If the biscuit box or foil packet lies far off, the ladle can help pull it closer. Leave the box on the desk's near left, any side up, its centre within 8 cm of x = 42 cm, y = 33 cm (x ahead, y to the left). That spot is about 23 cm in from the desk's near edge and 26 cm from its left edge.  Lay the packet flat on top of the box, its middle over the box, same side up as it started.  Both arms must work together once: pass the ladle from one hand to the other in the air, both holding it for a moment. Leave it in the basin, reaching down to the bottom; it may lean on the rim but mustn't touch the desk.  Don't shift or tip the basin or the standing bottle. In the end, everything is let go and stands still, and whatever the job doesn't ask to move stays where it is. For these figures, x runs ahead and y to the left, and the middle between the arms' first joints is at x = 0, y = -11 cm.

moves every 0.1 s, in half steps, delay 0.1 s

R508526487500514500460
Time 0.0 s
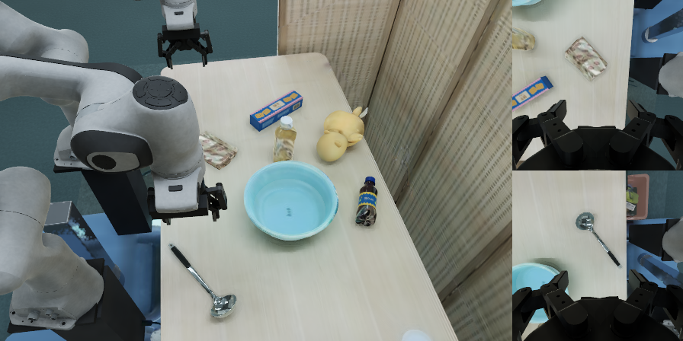C551 R467666351500600501400500491085e349581338 L451665478499600500401499485085e335581462

R518550472500528500460
R519556470500528500460
R522576463500534502467
R524586461499538504476
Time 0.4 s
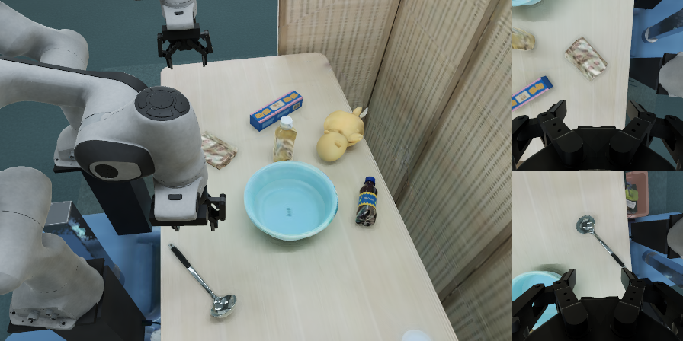C551 R468669348501600501400501501060e351580339 L451665478499600500401499485085e335581462

R521574467499534504485
R522580465499536504494
R526584461500540502500
R521572467500534502500
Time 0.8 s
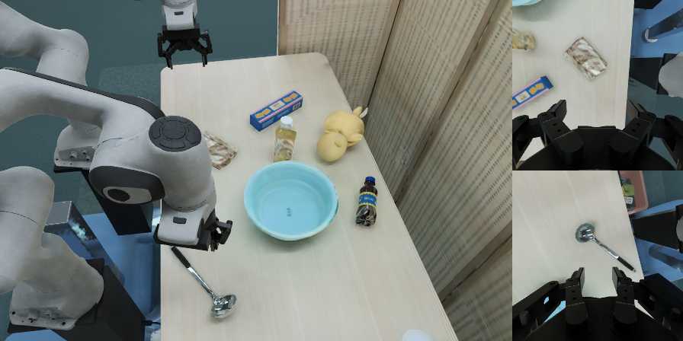C551 R472679343501600501402501519040e358577341 L451665478499600500401499485085e335581462

R522578465500536502500
R524584463500540502500
R521572469500534502500
R522580465499536504500
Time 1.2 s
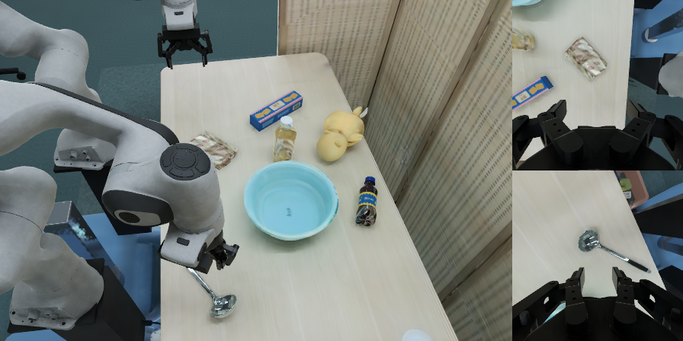C551 R475688338502600501407501536040e366575342 L451665478499600500401499485085e335581462

R526584463499540504500
R521574469499534504500
R521578467499534504500
R523576469500534502500
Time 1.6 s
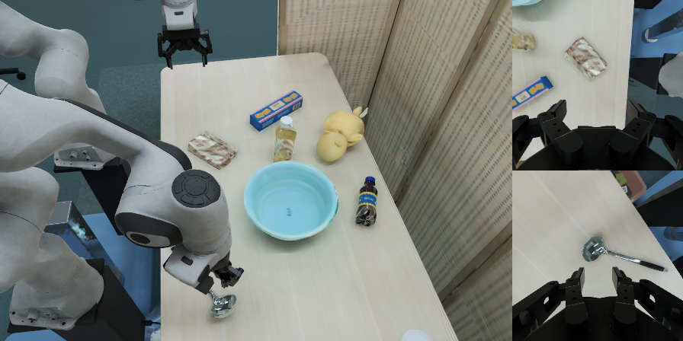C551 R478698333501600501414501552040e376573342 L451665478499600500401499485085e335581462

R525572469500532502500
R519556479500524502500
R519548481499520504500
R519542483500520502500
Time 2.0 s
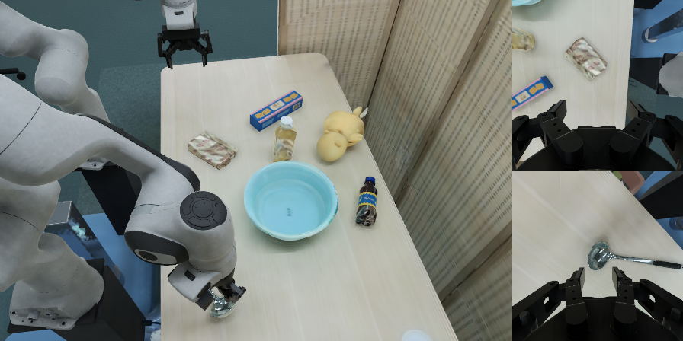C551 R480706329501600501422500563040e386573341 L451665478499600500401499485085e335581462

R519540483498518502500
R517538484498516502500
R514536486500514502500
R514532486500512502500
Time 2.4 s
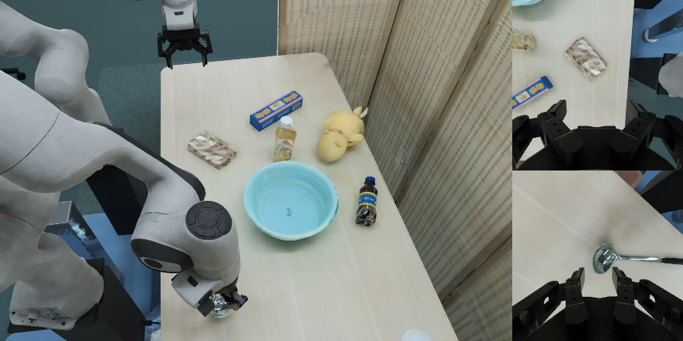C551 R481710327501600501428500569040e391573341 L451665478499600500401499485085e335581462

R514530486500512502500
R512530486498512502500
R512528488498510502500
R509524491498508502500
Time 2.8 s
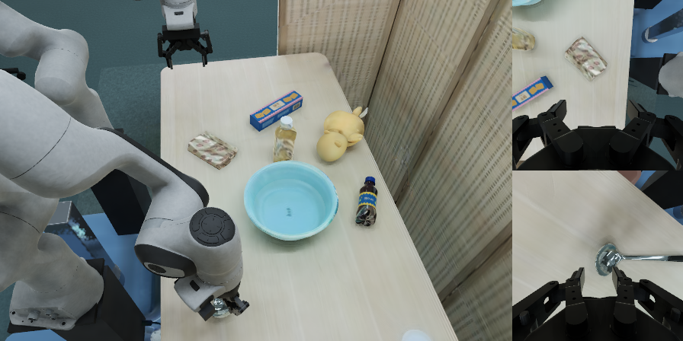C551 R482713326501600501431500573040e394574340 L451665478499600500401499485085e335581462

R507520491
R507516493
R505514493
R505514493
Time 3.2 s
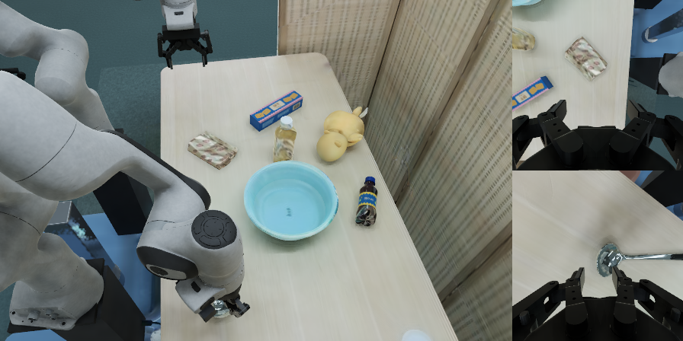C551 R483714326501600501433500574040e396574340 L451665478499600500401499485085e335581462

R505514493
R505512495
R505510497
R502504500
